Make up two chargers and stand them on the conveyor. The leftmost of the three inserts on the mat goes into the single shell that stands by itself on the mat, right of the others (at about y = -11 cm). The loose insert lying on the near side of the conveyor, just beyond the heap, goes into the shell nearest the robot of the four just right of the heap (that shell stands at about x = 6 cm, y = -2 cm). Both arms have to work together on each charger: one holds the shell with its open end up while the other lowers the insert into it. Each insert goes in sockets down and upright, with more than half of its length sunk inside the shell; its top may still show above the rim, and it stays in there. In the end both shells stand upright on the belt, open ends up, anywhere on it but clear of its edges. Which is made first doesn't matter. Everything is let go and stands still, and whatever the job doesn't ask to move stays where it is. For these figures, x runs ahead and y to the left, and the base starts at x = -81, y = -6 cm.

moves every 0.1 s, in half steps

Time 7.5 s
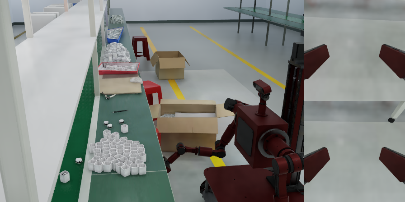C520 R500853801428569492489500599092e631811822 L536855590424564489485499599092e671813604 E500517

R512494498500494500500 L509492509500506498500
R523486497500488502500 L514484520498510498500
R547474494498476504500 L532470534497520496500
R568462490496466503500 L548456550497530494500
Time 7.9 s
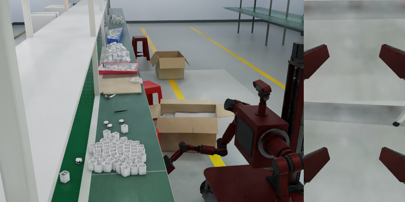C520 R508848799428567480475501597092e637811831 L541849596425566497496500600092e674812597 E500517

R582456492494462503500 L557448558497534492500
R590452489493458505500 L558442564495538491500
R585448484495456505500 L546438570495540491500
R577442481495456505500 L533434575495538491500
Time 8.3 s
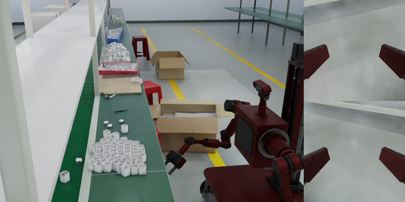C520 R526836795436562455445504583092e646805851 L553836610432572515524502597092e675808581 E500517

R558432469495454505500 L516430579495538491493
R543424459495454505500 L506428581497540492493
R532416454493456507490 L500424583497540492489
R524412451493456507490 L500424583495538491490
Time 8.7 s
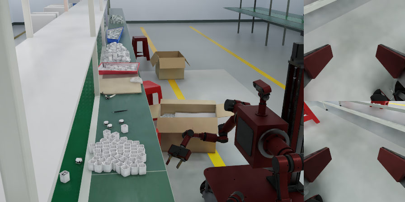C520 R536819785453556432419504559084e641800861 L556821628445577532552502585078e657802572 E500517

R523410448495456507488 L500422583495538493489
R523410448495456507490 L500424583495538493491
R520418452495458505488 L499430576497536494488
R518424456495462505489 L499434570497532494490
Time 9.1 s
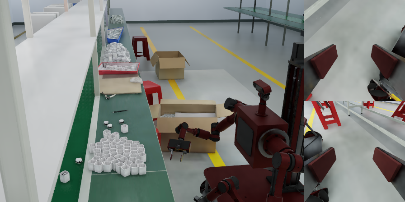C520 R541801774475551418405501530067e625797861 L557806645461582542574501567061e633794572 E500517

R512446469496474503488 L498452550499522496488
R506468483498484502490 L496470532500514498490
R503486492500492502500 L496488516500506500500
R500496500 L495496505
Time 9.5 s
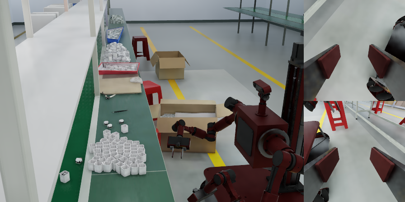C520 R543794770483549415402500520057e618796859 L557800650466583545580500561050e623790574 E500517

hold
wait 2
R500488502e498486500 L500486502e496484501
R500472500e498472500 L500472502e496470501
R500464500e498464500 L498464500e498464502
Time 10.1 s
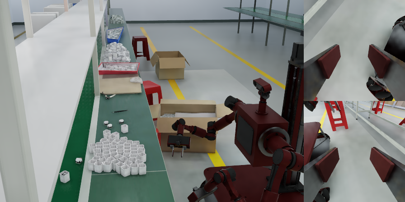C520 R543791770483549415402500519057e618793859 L557797651466583545580500560050e623787574 E500517

R500464502e500462500 L500464500e498464502
R500466502e500462500 L500464502e498462502
R500466500e500464500 L500464500e498462502
R498464500e498464500 L500464500e498464502
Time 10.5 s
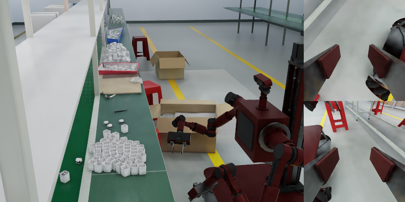C520 R543784770483549415402500519057e618786859 L557790651466583545580500560050e623780574 E500517

R498464500e498464500 L500464500e498464502
R500464500e500464500 L500464500e498464502
R500466500e500464500 L498466502e498462502
R500466500e500464500 L498466502e498462500
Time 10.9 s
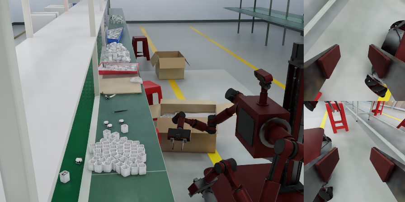C520 R543777770483549415402500519057e618779859 L557783651466583545580500560050e623773574 E500517

R500464500e500464500 L500464500e498462502
R500464500e500464500 L500464500e498464502
R500464500e500464500 L500464500e498464502
R500464500e500464500 L500464500e498464502
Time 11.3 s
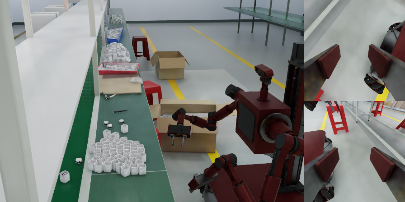C520 R543770770483549415402500519057e618772860 L557776651466583545580500560050e623766574 E500517

R500466500e500464500 L500464502e498462502
R500466500e500464500 L500464502e498462502
R500464500e500464500 L500464500e498464502
R500464500e500464498 L500466500e500464502
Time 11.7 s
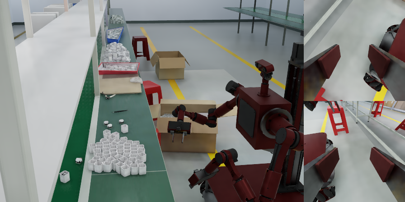C520 R543763770483549415402500519057e618764860 L557769651466583545580500560050e623759574 E500517

R500466502e500464498 L498464500e498462502
R500466500e500464500 L500464500e498462502
R500464500e500464500 L500464502e498464502
R500464500e500464500 L500464500e498462502
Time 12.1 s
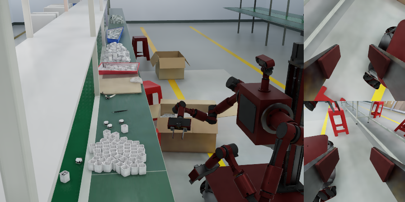C520 R543756770483549415402500519057e618757860 L557762651466583545580500560050e623752574 E500517

R500464500e500464500 L500464500e498464500
R500464500e500464500 L498466500e498464502
R500466500e500464500 L498466500e498464502
R500466500e500464498 L500464502e498462502
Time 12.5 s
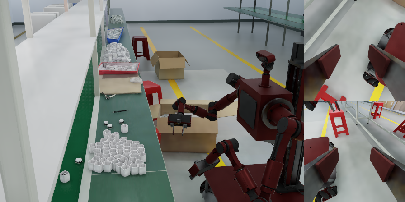C520 R543749770483549415402500519057e618750860 L557755651466583545580500560050e623745574 E500517

R500464500e500464498 L500464502e498462502
R500464500e500464500 L500464500e498464502
R500464500e500464500 L500464500e498464502
R500464500e500464500 L500464500e498462500
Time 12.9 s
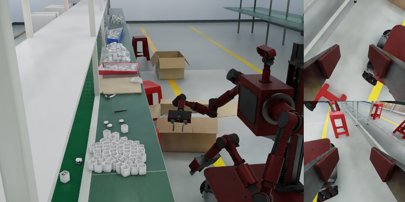C520 R543742770483549415402500519057e618743860 L557748651466583545580500560050e623738574 E500517

R500464500e500464500 L500464500e498462500
R500466500e500464500 L500464500e498464502
R500466500e500464498 L500464502e498464502
R500464500e500464498 L498466502e498464502
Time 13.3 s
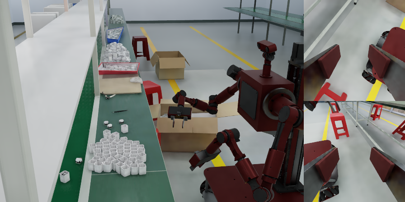C520 R543735770483549415402500519057e618736860 L557741651466583545580500560050e623731574 E500517

R500464500e500464500 L498464500e498464502
R500466500e500464500 L500464500e498464502
R500464500e500464500 L500464500e500464500
R500464500e500464500 L500464502e498462500
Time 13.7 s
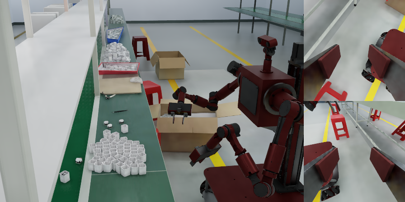C520 R543728770483549415402500519057e618729860 L557734651466583545580500560050e623724574 E500517

R500464500e500464500 L500466502e498462500
R500466500e500464500 L500466500e500464502
R500466500e500464500 L500464500e500464502
R500464500e500464498 L500464500e498464502
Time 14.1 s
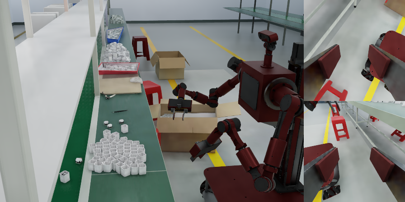C520 R543721770483549415402500519057e618722860 L557727651466583545580500560050e623717574 E500517

R500464500e500464500 L500464500e498464502
R500464498e500464500 L500464500e498464502
R500464500e500464500 L500464500e498464502
R500466500e500464500 L500466500e498462500
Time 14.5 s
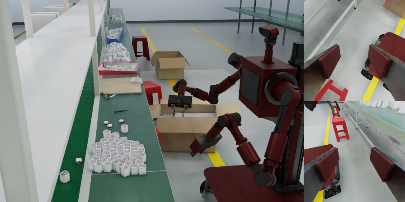C520 R543714770483549415402500519057e618715860 L557720651466583545580500560050e623710574 E500517

R500466500e500464498 L500464500e498462500
R500464500e500464498 L500464500e498464502
R500464500e500464500 L500466500e498464502
R500466500e500464500 L500466500e498464502
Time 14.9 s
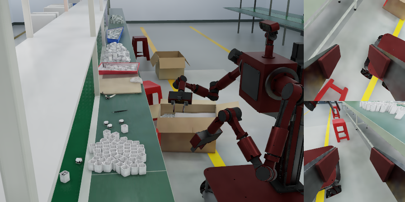C520 R543707770483549415402500519057e618708860 L557713651466583545580500560050e623703574 E500517

R500464500e500464500 L500464500e498462502
R500464500e500464500 L500464500e498462502
R500464500e500464500 L500464500e498462502
R500464500e500464498 L498464500e498462502
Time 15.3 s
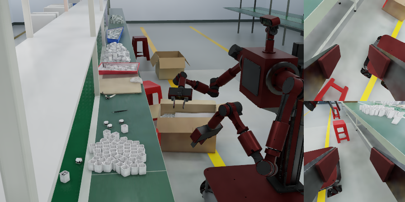C520 R543700770483549415402500519057e618702860 L557706651466583545580500560050e623696574 E500517

R500464500e500464498 L500466500e498464502
R500466500e500464500 L500466502e498464502
R500478500e500476500 L500476500e498476502
R500490500e500490500 L500490500e498488502
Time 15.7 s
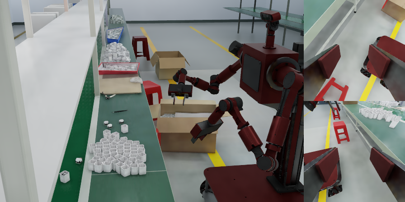C520 R543695770483549415402500519057e618696860 L557701651466583545580500560050e623690574 E500517

Re500496500 Le500496502
Re502496498 Le500496502
Re502498498 Le500496502
Re500496498 Le500496502
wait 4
R500486500e500484500 L500484500e496482500
R500472500e500470500 L500470500e496470500
R500464500e500464500 L500464500e498464502
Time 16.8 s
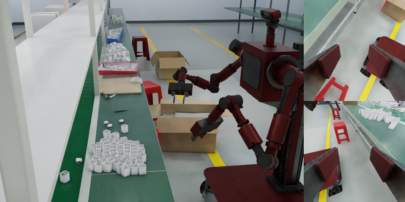C520 R543691770483549415402500519057e618693860 L557697651466583545580500560050e623687574 E500517

R500464500e500464500 L500464500e498464502
R500464500e500464500 L500464500e498464502
R500464500e500464500 L500466500e498464502
R500478500e500478500 L500478500e498478500
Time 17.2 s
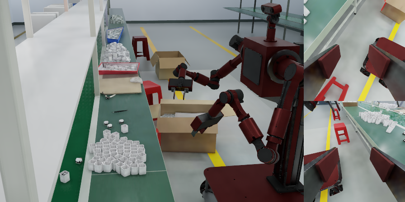C520 R543685770483549415402500519057e618687860 L557691651466583545580500560050e623681574 E500517

R500494500e500492498 L500492500e498490502
Re500498498 Le498498502
Re500498500 Le500498502
Re500498500 Le498498502
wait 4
B505500499
B510499499
B514498500
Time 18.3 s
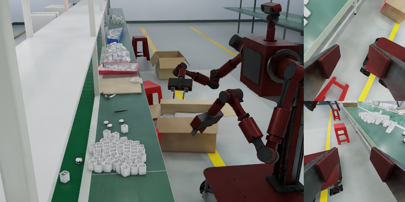C520 R542684770483549415402500519057e617686860 L556690651466583545580500560050e622680574 E500517

B518498500
B519497500
B519497500
B519497500
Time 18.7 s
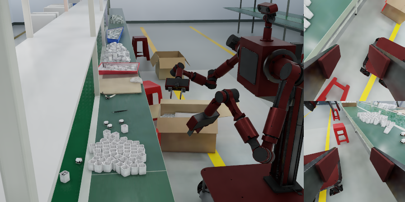C520 R537684770483549415402500519057e612686859 L551690651466583545580500560050e617680573 E500517

B519497500
B519497500
B519497500
B519497500
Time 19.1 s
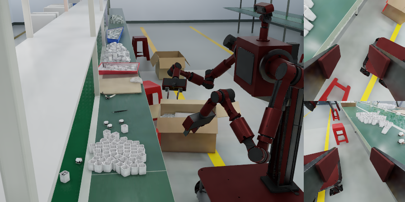C520 R532684770483549415402500519057e607686859 L546690651466583545580500560050e612680573 E500517

B519497500
B519497500
B519496500
B519496500
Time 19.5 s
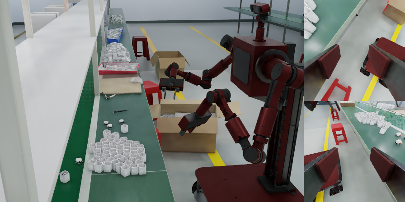C520 R527684770483549415402500519057e602686859 L541690651466583545580500560050e607680573 E500517

B519496500
B519497500
B519497500
B519497500
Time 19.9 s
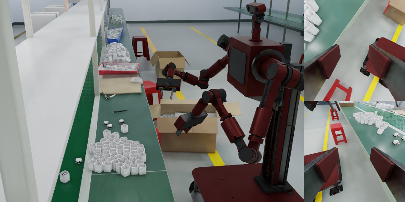C520 R522684770483549415402500519057e597686860 L536690651466583545580500560050e602680573 E500517

B519497500
B519497500
B519497500
B518497500
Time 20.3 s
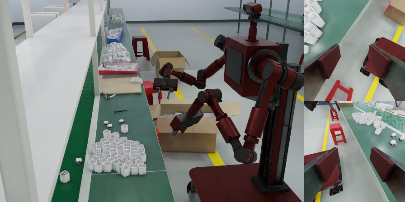C520 R517684770483549415402500519057e592686859 L531690651466583545580500560050e597680573 E500517

B518497500
B518497500
B519497500
B519496500
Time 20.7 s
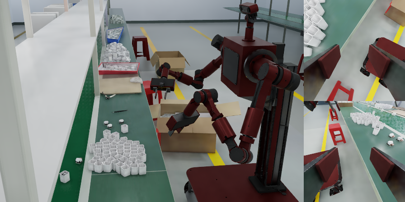C520 R512684770483549415402500519057e587686859 L526690651466583545580500560050e592680573 E500517

B519496500
B519496500
B519497500
B519497500
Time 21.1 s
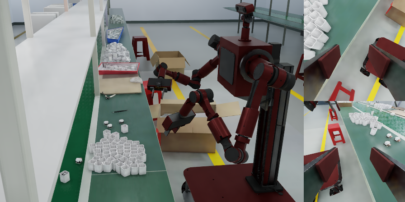C520 R507684770483549415402500519057e582686860 L521690651466583545580500560050e587680574 E500517

B519497500
B519497500
B519497500
B519497500
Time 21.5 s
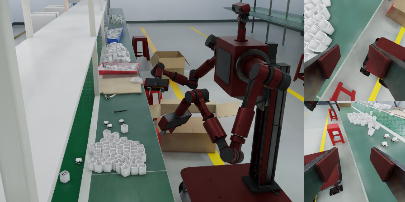C520 R502684770483549415402500519057e577686860 L516690651466583545580500560050e582680574 E500517

B519497500
B519497500
B519497500
B519497500
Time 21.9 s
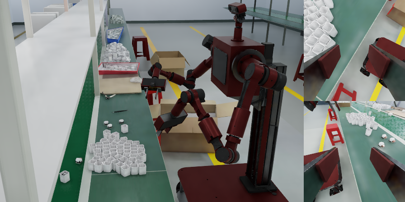C520 R497684770483549415402500519057e572686860 L511690651466583545580500560050e577680573 E500517

B519497500
B519496500
B519496500
B519496500
